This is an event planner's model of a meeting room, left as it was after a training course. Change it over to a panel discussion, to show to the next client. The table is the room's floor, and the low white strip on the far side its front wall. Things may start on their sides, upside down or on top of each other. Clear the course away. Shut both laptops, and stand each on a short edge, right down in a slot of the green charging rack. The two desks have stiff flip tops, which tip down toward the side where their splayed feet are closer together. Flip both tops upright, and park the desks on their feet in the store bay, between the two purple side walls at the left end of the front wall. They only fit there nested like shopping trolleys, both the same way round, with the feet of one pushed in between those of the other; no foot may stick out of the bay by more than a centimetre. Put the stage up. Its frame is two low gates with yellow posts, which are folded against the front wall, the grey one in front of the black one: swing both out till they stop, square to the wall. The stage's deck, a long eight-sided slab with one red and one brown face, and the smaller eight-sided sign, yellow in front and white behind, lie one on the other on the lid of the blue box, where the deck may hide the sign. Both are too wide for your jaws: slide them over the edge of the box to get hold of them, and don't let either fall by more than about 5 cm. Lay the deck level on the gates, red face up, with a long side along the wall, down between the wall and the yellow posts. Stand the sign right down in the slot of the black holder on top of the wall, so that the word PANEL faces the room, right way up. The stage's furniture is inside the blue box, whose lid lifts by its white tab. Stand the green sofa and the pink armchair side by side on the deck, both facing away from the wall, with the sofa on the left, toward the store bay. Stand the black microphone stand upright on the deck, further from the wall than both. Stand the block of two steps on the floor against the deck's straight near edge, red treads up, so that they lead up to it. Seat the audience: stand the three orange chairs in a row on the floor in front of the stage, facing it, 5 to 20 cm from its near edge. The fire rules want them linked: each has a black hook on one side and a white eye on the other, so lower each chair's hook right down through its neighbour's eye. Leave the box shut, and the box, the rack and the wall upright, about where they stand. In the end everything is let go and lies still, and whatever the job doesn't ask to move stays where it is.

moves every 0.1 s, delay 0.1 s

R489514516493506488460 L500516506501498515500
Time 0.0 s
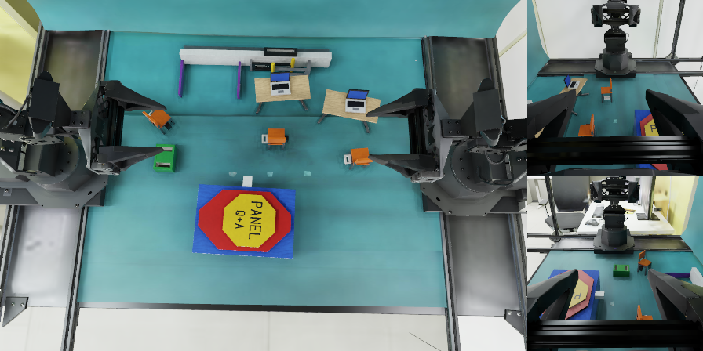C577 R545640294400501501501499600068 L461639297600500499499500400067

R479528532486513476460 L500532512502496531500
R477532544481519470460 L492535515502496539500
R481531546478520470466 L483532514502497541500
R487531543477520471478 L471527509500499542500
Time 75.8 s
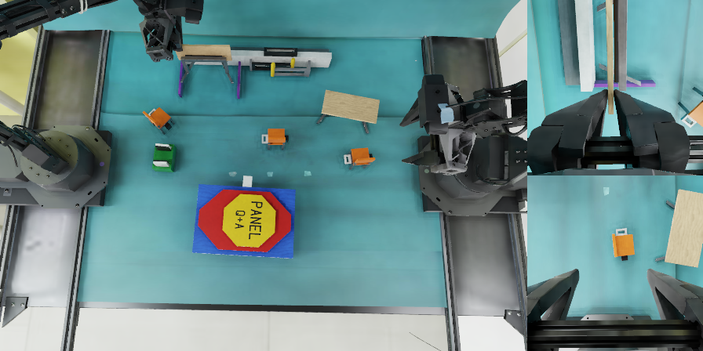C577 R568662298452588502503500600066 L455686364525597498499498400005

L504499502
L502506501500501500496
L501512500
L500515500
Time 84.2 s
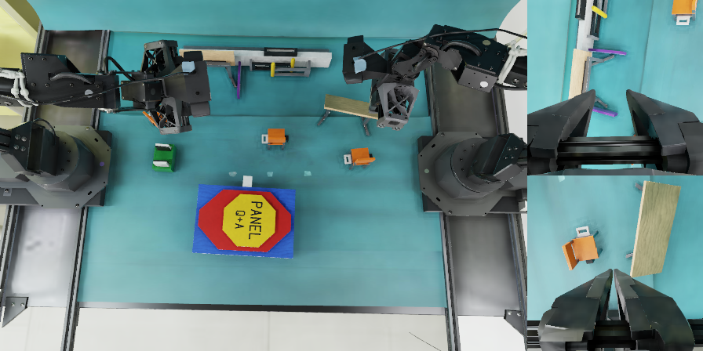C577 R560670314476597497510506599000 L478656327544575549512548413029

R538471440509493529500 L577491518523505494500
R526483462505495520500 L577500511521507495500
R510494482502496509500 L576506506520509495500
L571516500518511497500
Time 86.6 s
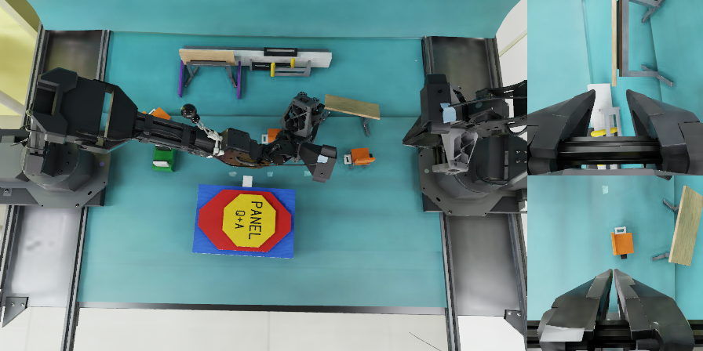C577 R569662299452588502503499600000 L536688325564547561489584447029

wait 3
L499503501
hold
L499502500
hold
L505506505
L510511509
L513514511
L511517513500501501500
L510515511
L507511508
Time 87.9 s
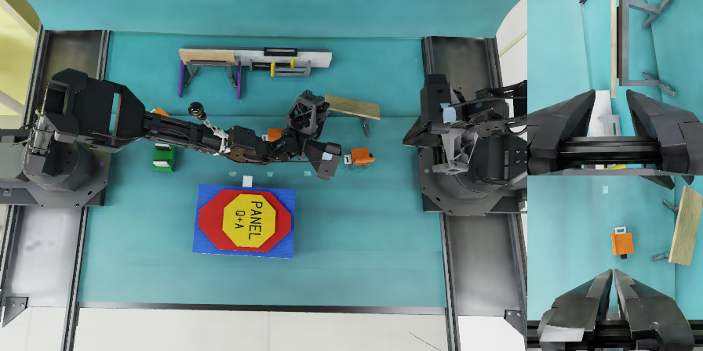C577 R569662299452588502503499600000 L539691328565547560489584447029

L506511508
L507510507
L508511507
L507512509
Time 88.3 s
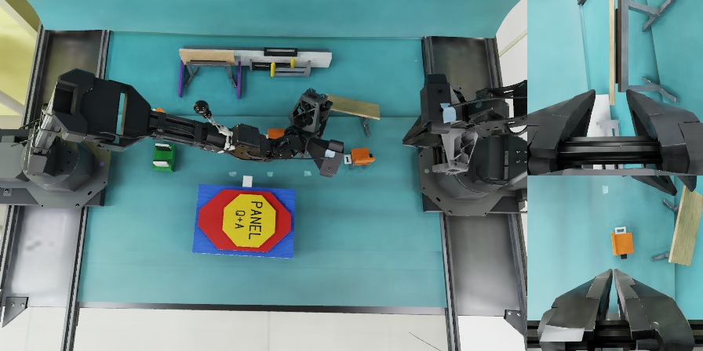C577 R569662299452588502503499600000 L541692329565547559489584446029

L505510508
L502506505
L501505504
L500506503
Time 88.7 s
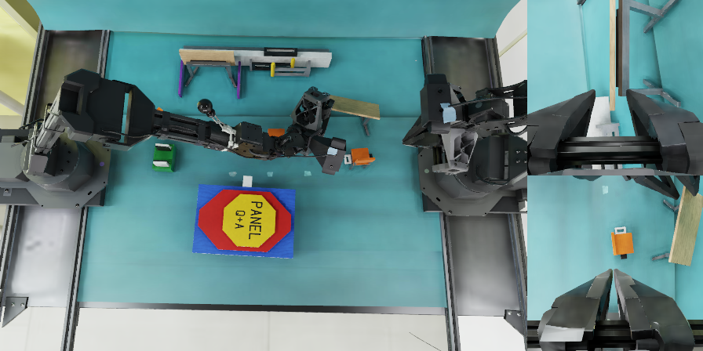C577 R569662299452588502503499600000 L542693330565547560489584446029

L500506503
L501505503
L501505503
L501505503
L500506503
L500505502
L501502501
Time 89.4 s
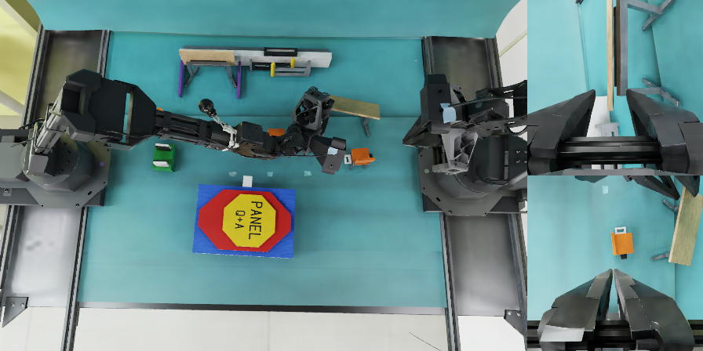C577 R569662299452588502503499600000 L542694331565547560488584447029

hold
hold
L500500500500500500471
L500500499500500500471
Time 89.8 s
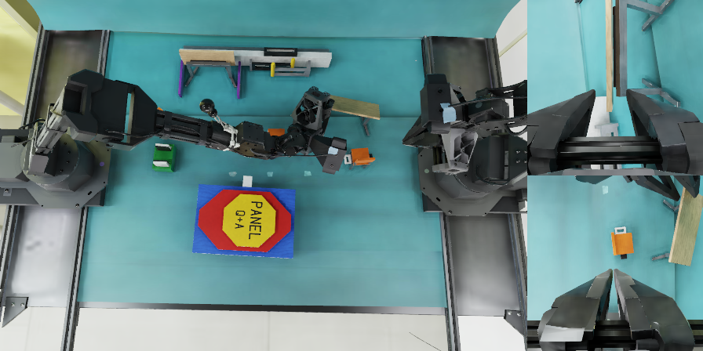C577 R569662299452588502503499600000 L542694331565547560488584447017

L500499500500500500484
hold
hold
hold
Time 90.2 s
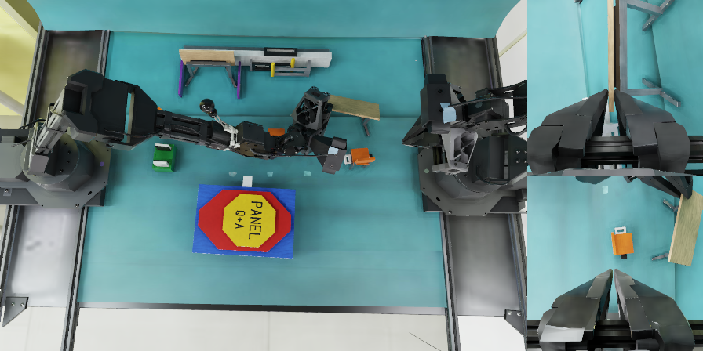C577 R569662299452588502503499600000 L542694331565547560488584447005

L500505499499500500496
L500512500
L500510502490500502496
L499508504481500505496
L498508504475500506496
L498508504473498505496
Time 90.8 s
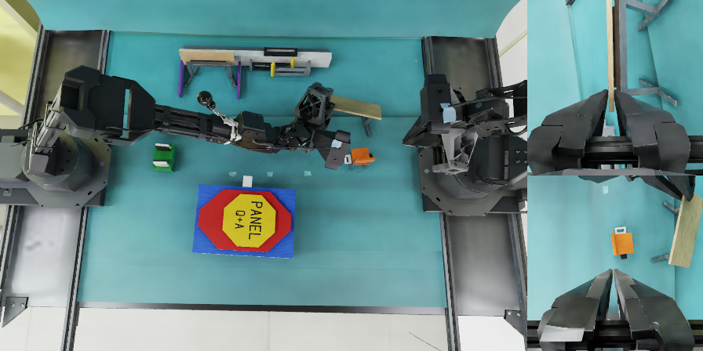C577 R569662299452588502503499600000 L543694332564558551483575436005

L497508505473497504496
L497510504474497505496
L497510504473497505496
L497510505472497506496
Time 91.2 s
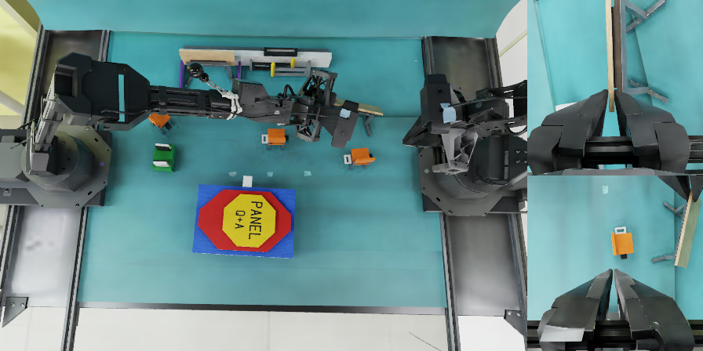C577 R569662299452588502503499600000 L544693333560573532479553418005

L497511505472497506496
L497512505472497506496
L497512504473498507496
L497512504473499507496
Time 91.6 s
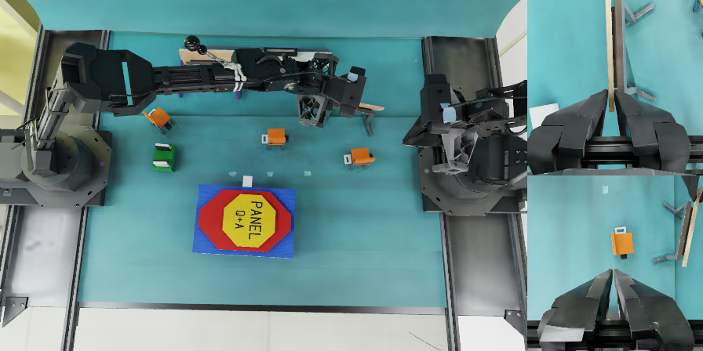C577 R569662299452588502503499600000 L544693335555583509478525406005

L497514503473499508496
L496514505474500508496
L497514503474501508496
L497514503475501507496
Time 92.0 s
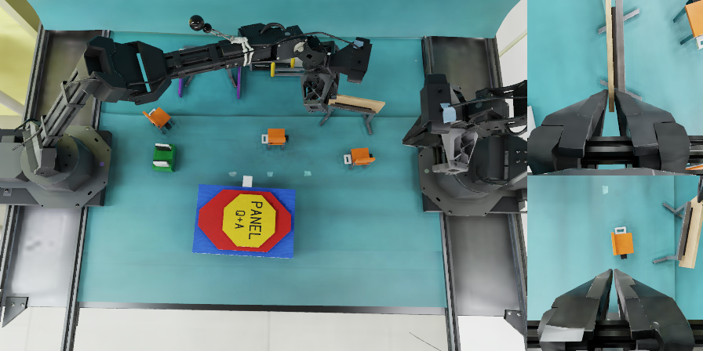C577 R569662299452588502503499600000 L545693337550585483478493403005

L496510500490501505496
L496505493504501502496
L497501490513501500496
L496498491517500498496
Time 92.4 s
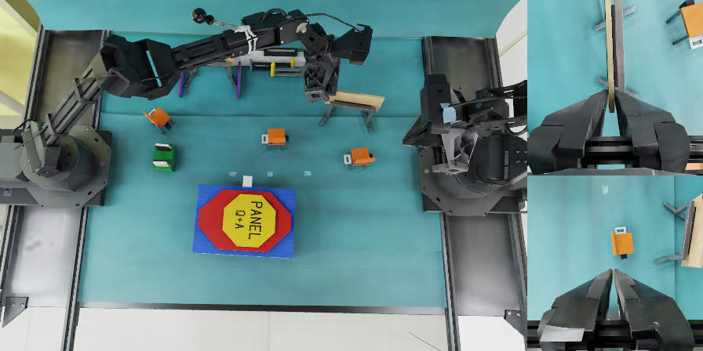C577 R569662299452588502503499600000 L544693338548585481478490403005

L496497495511500499496
L497498497505500500496
L497499497
L497498499
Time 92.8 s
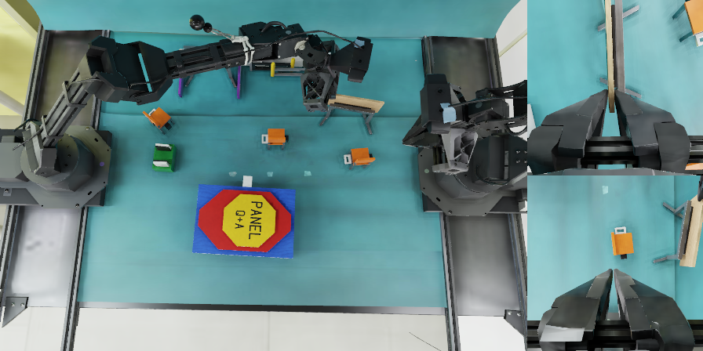C577 R569662299452588502503499600000 L544693337549586489478500402005

L498498497
L498498498
L498500498
L499499498
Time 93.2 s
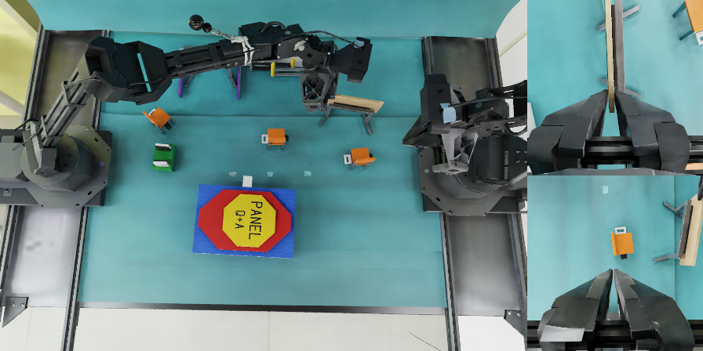C577 R569662299452588502503499600000 L543693337549587489478500402005

L500499498
hold
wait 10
L500486500
L500472500501500499496
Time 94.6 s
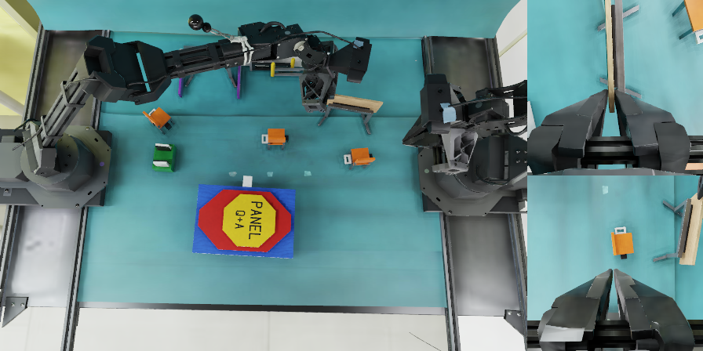C577 R569662299452588502503499600000 L543693336548587489478499402005

L499450498499500496496
L501429495498501491496
L483424495494503490496
L463430495490504492496
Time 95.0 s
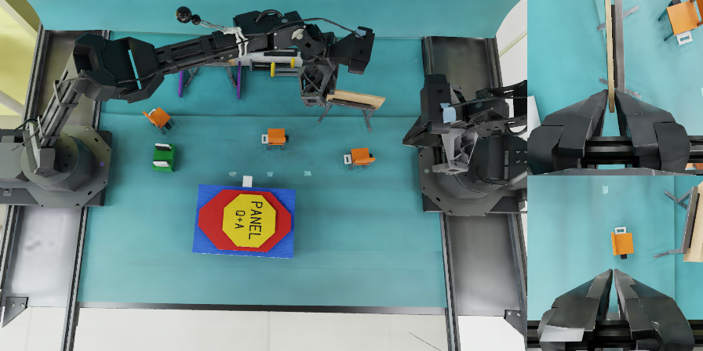C577 R569662299452588502503499600000 L540677333550585484476496403005

L441451504488503495496
L428473511488501499496
L424492511489499501496
L424502507490498501496
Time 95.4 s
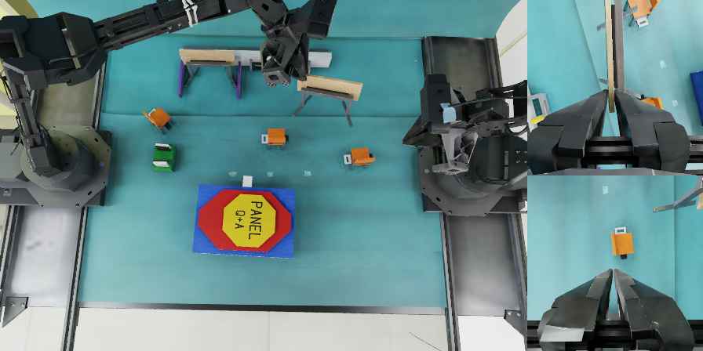C577 R569662299452588502503499600000 L517665335551581472473484405005

L425512506493497501496
L426518507494495501496
L428525509498493501496
L429530510500491501496
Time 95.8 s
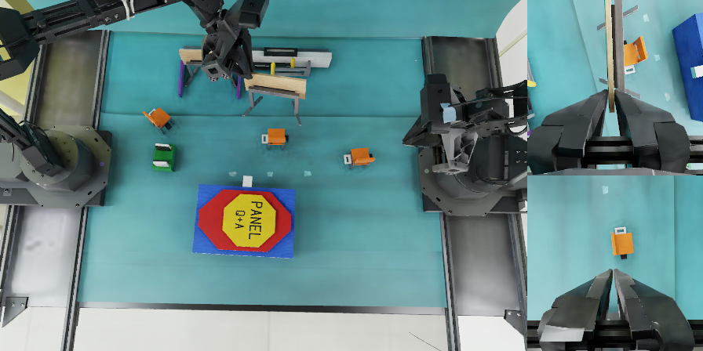C577 R569662299452588502503499600000 L490669336551580469477478405005

L431534514505489502496
L432537519508487503496
L435537529514487504496
L437537536519487506496
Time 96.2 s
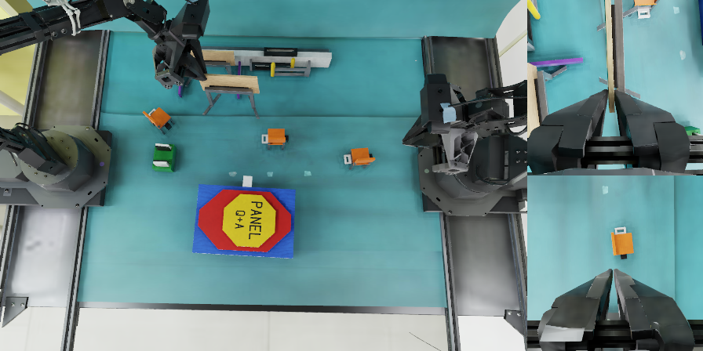C577 R569662299452588502503499600000 L466679342553584485490489401005

L459526526513491505496
L482515513505496503496
L496509503
L499508501
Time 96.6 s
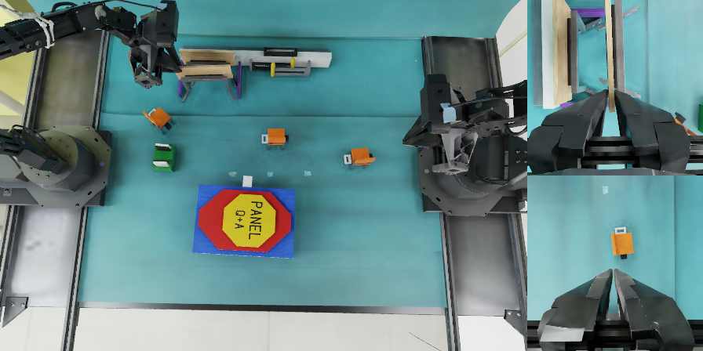C577 R569662299452588502503499600000 L456684349551586500498501400005

L499508501
L500508500
L500507501
L500506501
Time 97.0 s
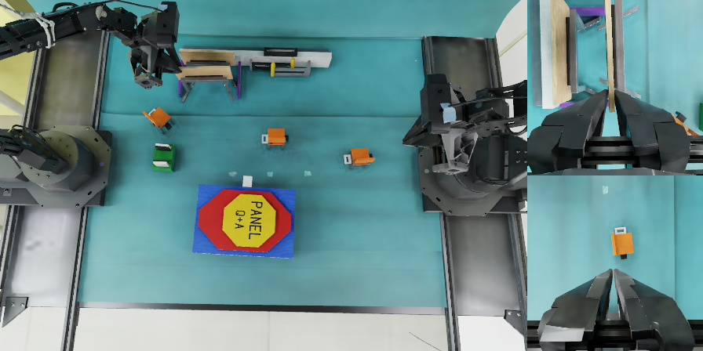C577 R569662299452588502503499600000 L456685349550587499498500400005

L500503502
hold
hold
hold
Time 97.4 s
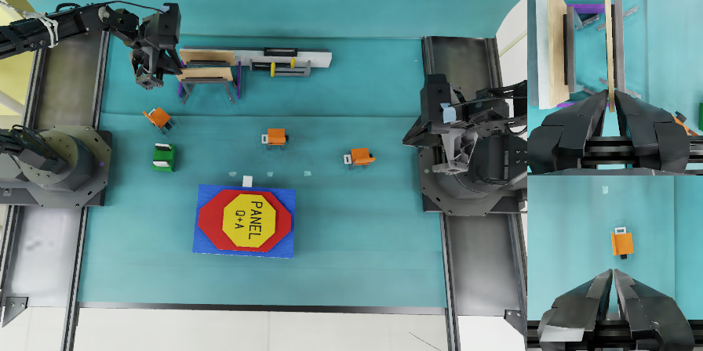C577 R569662299452588502503499600000 L455686349549587498498499400005

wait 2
L502499502501502501496
L503499503501504502496
L502509501500504503496
L501516499500502502496
L502517503
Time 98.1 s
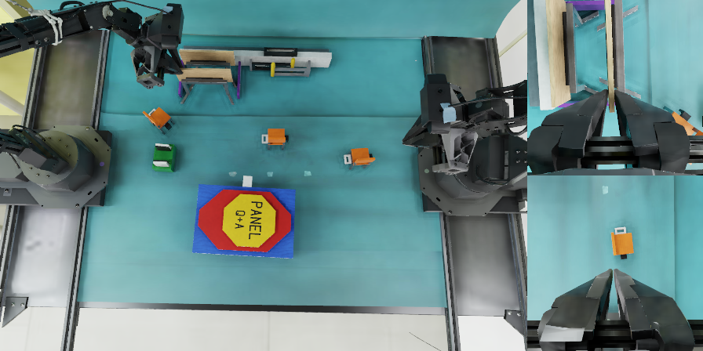C577 R569662299452588502503499600000 L456688350547588497495499400005

L502515506500501500496
L502508510
L501503514
L501499515
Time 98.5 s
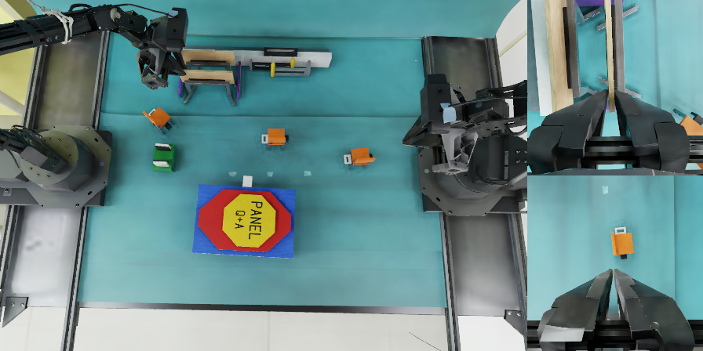C577 R569662299452588502503499600000 L456693353547588497494499400005

L501498510
L501499507
L501499507
L501499509
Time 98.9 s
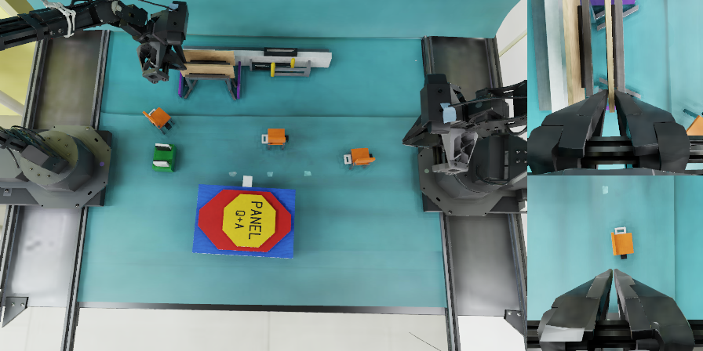C577 R569662299452588502503499600000 L456693356547588497495499400005

L501499510
L500499509
L499499505
L499499502
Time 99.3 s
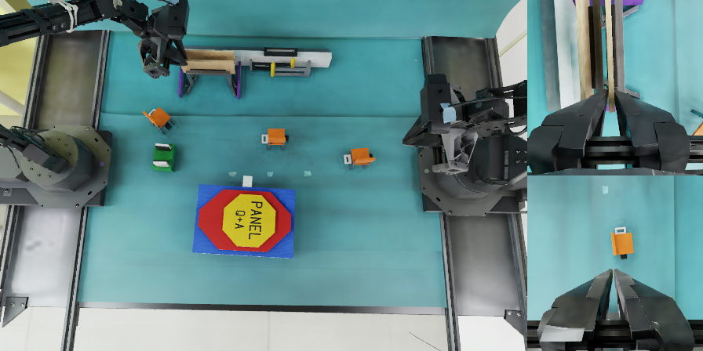C577 R569662299452588502503499600000 L457693358548588497495499400005

hold
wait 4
L500499500501500500514
L500499500501500500508
L500499500501500500505
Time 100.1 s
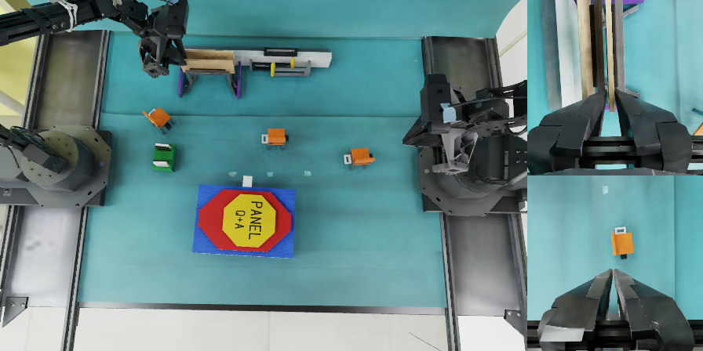C577 R569662299452588502503499600000 L456693359547588497494500400014

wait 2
L501499499
R479491513497512496526
R459482526493525493526
R446482536491533492518 L496491499
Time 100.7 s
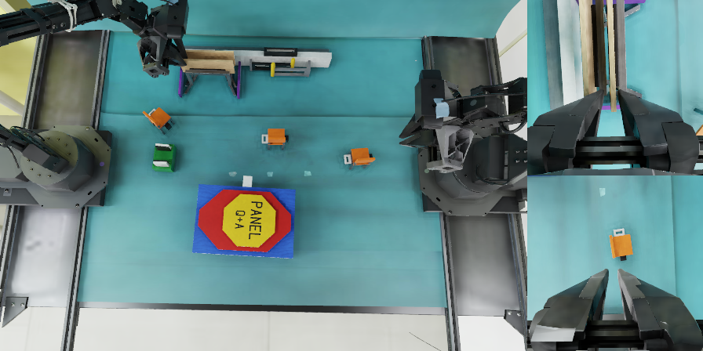C577 R563660302457590504517503599023 L456692359547588498495500400013

R442486541492534492500 L492482499
R442494545493534493500 L488471494
R443499546494533494500 L486463491499500500500
R446507548496532495500 L496463471499501502500
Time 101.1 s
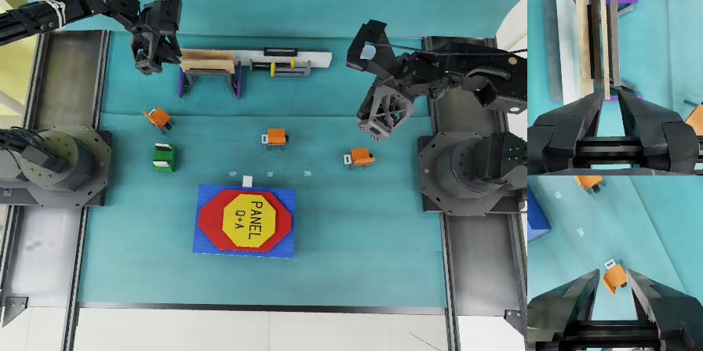C577 R542659317471595511557508581025 L453684356547588497494500400013

R449511549497531495500 L505468452499502503500
R452518549497530496500 L508472437500504503500
R455522550498530497500 L504478429499504504500
R460526550499529497500 L494481432500502504500
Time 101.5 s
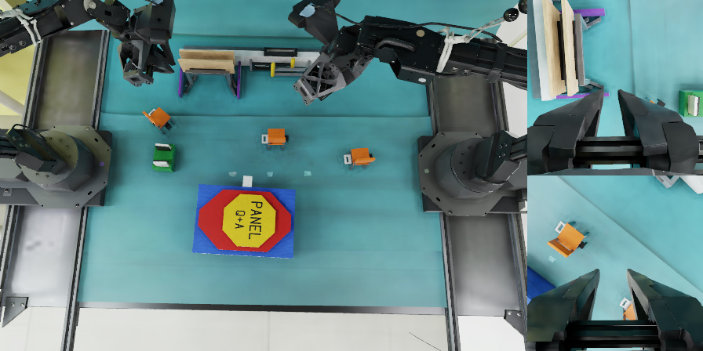C577 R524668333483597515585506553025 L454671338545589497494500400013

R464529551500529497500 L488483433500501503500
R469534551500529498500 L479486435501500502500
R472535550501528498500 L473488437501499501500
R478538549502527498500 L465490442500498498500
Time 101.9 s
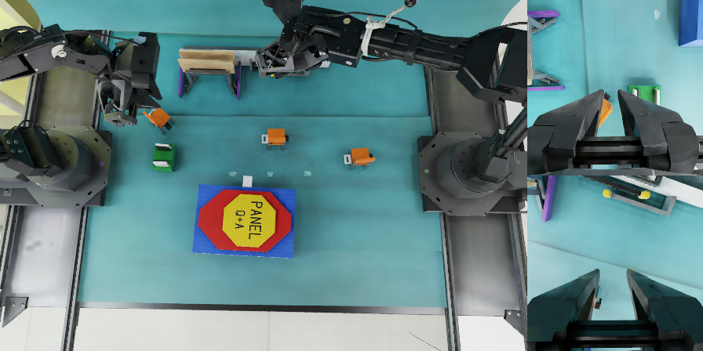C577 R513684350496598518598501519025 L449663314545589499496500400013

R481540548502526498500 L459492446500497496500
R489521532502517500500 L471497468
R495500517502507501500 L487503487
R498486507503502502500 L497508501501499504500
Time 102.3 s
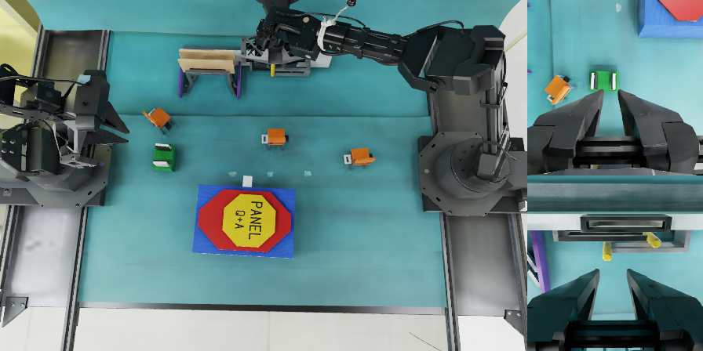C577 R509698361504598518600497497025 L438659300551586499497500400013

R498484504503501503500 L500508503500499504500
R498484503502500503500 L501507502500499503500
R499485503502500503500 L500508502500499504500
R498485502502500503500 L501506502
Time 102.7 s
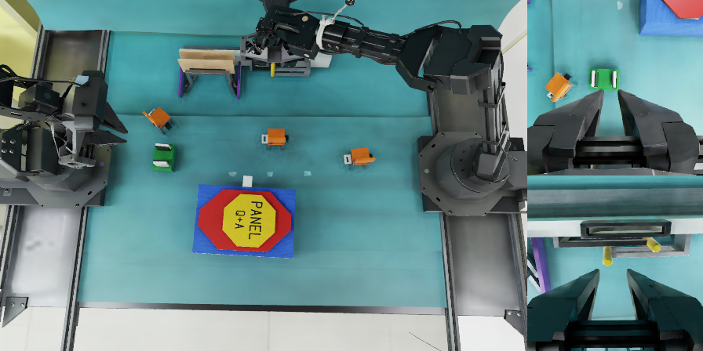C577 R509698361504598519600497496025 L438660300550587499498500400013

R499486503502500503500 L501504501
R499489502 L500502500
R500493501
R500498500
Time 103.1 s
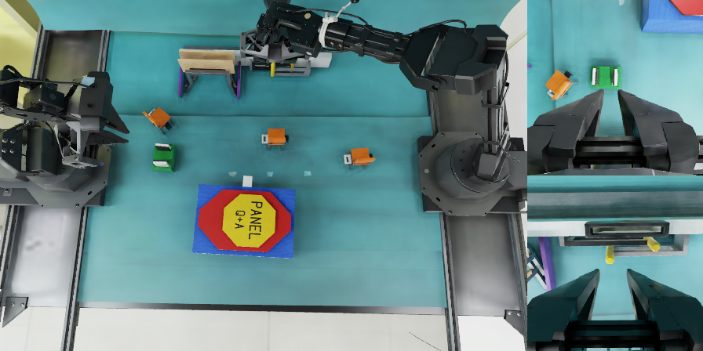C577 R508694362502598520600499496025 L438661301549587500499500400013

hold
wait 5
R500511499499500499496
R499518499498499499500
R500518498
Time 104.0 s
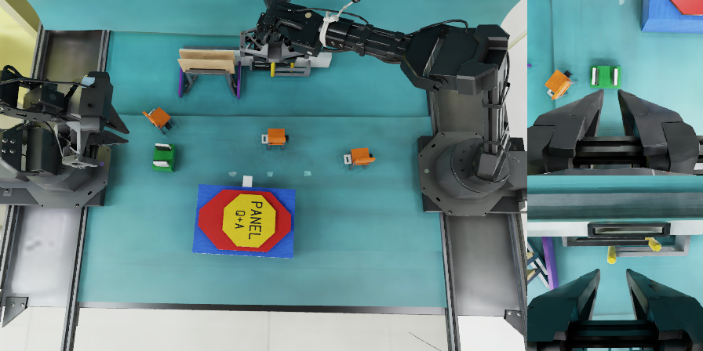C577 R507694362500598521600500497023 L438661300548588500499500400013

R502524500
R502527501
R503526502
R503524502
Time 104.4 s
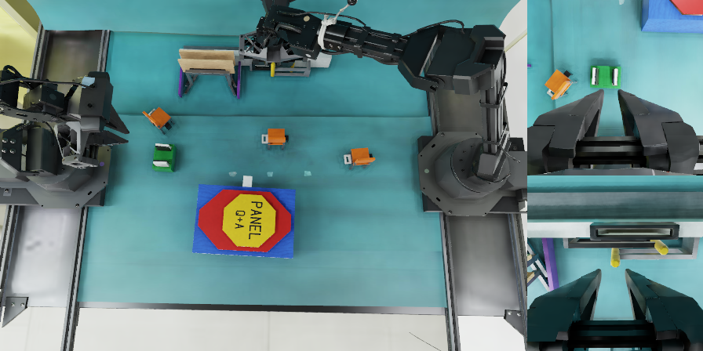C577 R507698362499598520600501497022 L438661300548588500499500400013

R504522503
R504522502
R504521502
R504517501
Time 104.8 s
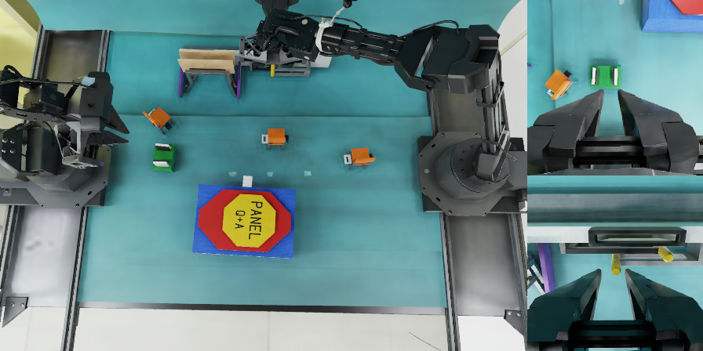C577 R507702363499598520600501497022 L438661300548588500499500400013

R505515501
R504514500
R504513501
R505513501499500498495
R504513500499500498495
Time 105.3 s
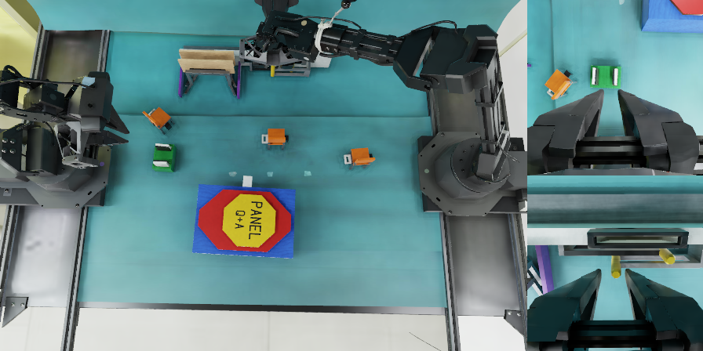C577 R507703363500598520600501497020 L438661300548588500499500400013

R503509501499500498495
R502505500499500499495
R501502500500500500495
R500501500500500500495
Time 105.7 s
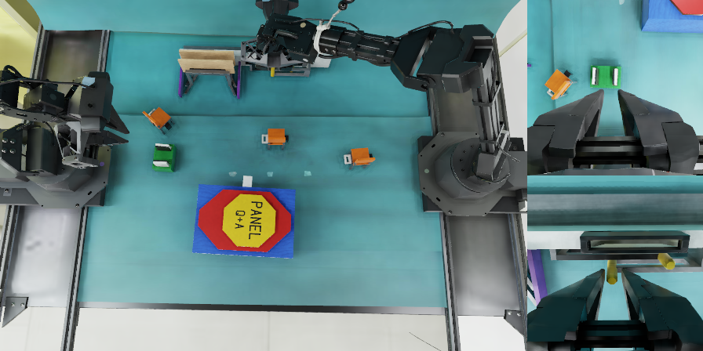C577 R508705363501598519600499497013 L438661300548588500499500400013

R500500499500500500495
R500500500500500500495
R500501499500500499495
R500500499500500499495
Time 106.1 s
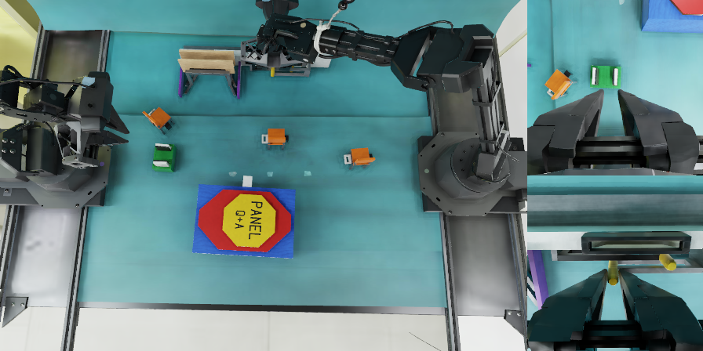C577 R507705363500598519600500497010 L438661300548588500499500400013

R501501500500500499495
R500498500500500500508
R498495501
R499496501
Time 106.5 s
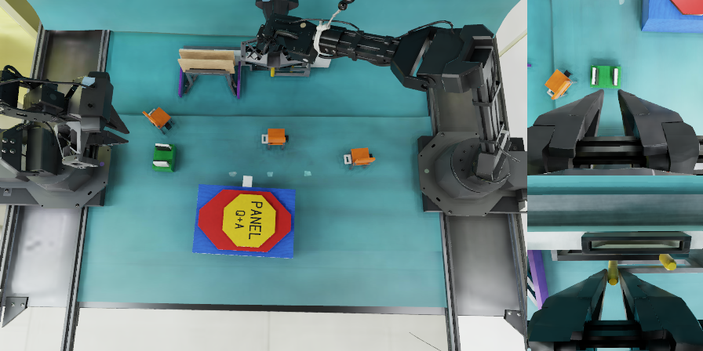C577 R507705363501598519600500497010 L438661300548588500499500400013

R499496501
R498495501
R498495501
R498497501
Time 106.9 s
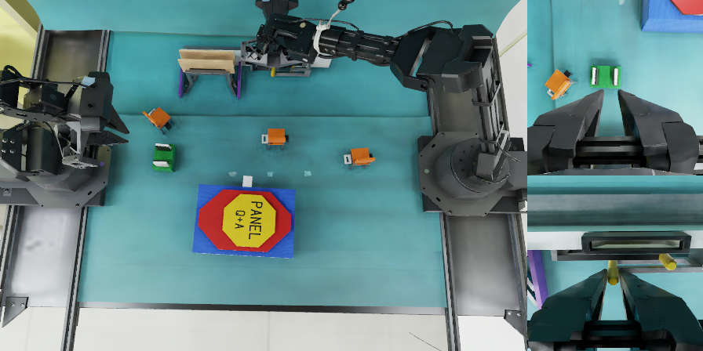C577 R508705363501598519600499497010 L438661300548588500499500400013

R497496500
R498496501
R498497501
R498497501
R498496501
R498497501
R498497502
R499498500
R499497501
R499498500
R499498501
R499497501
hold
R499498501
hold
R499498501
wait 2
R499499489501488501500
R500500479501475501500
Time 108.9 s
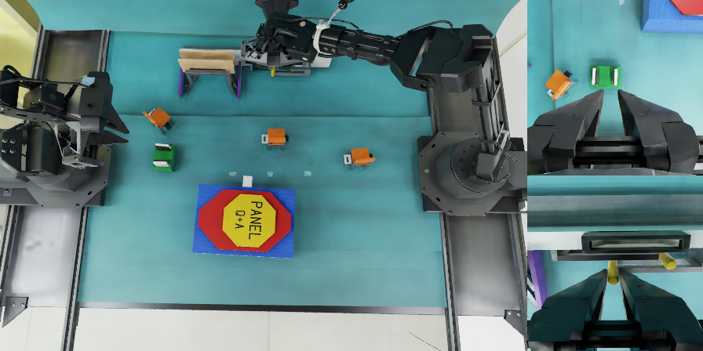C577 R507705363501598519600499501010 L438661300548587500499500400013

R504501472501468501500
R506501465501466500500
R510502465501466499500
R513502466500467500500
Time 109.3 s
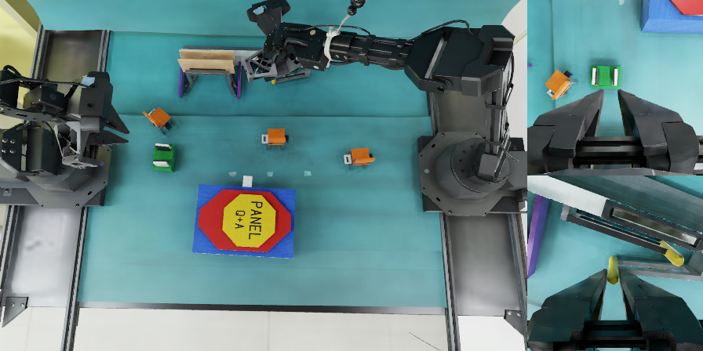C577 R509705355491598519591500541010 L438661300548587500499500400013

R517503469500467499500
R520503470500467500500
R523505472500467499500
R525506473500467499500
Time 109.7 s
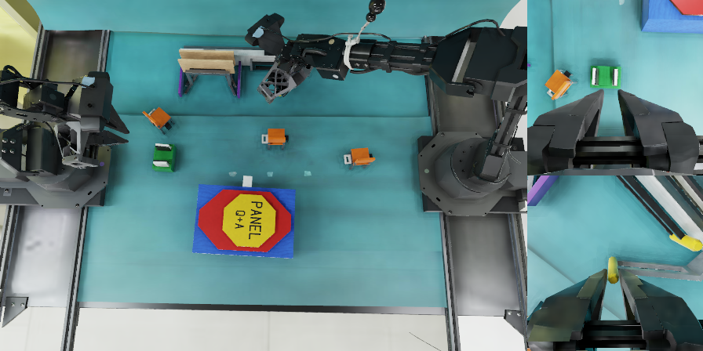C577 R514704347483598514566500575010 L438661300548587500499500400013

R528508477499468499500
R529508480499468499500
R530508484499470498500
R531509487499471498500
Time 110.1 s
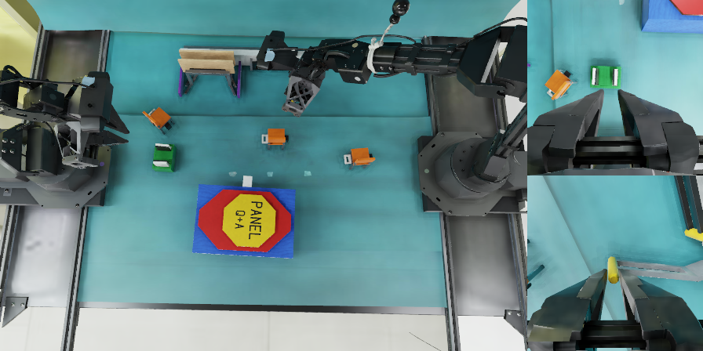C577 R521703341479597507528499596010 L438661300548588500499500400013

R529509490498475498500
R528510492498478498500
R521511494497488498500
R514510496497496498500
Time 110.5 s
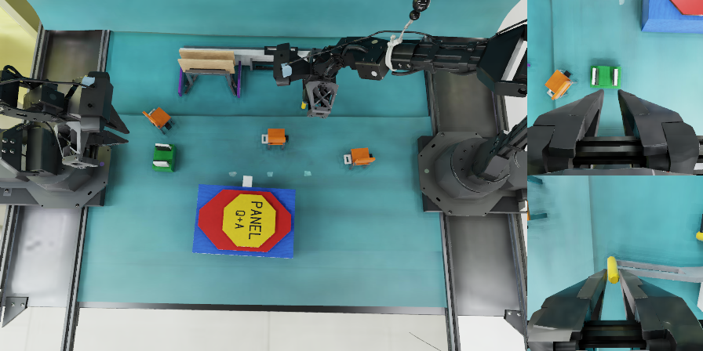C577 R527703339477597501500499600010 L438661300548588500499500400013

R510511495497501497500
R510511496497501497500
R510512495497501497500
R510511495498501497500
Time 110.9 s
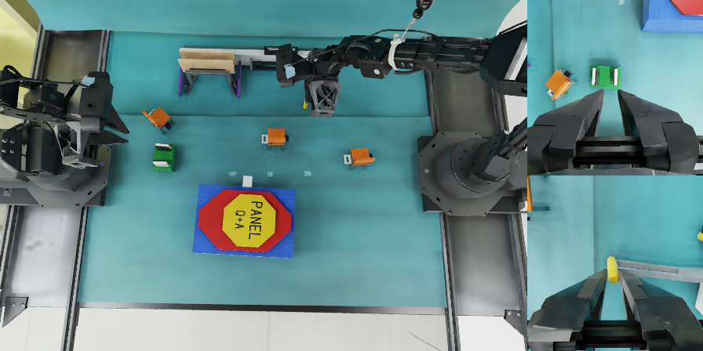C577 R529703339477597500497499600010 L438661300548588500499500400013

R507509496498501497500
R504506497
R503505498
R503505498
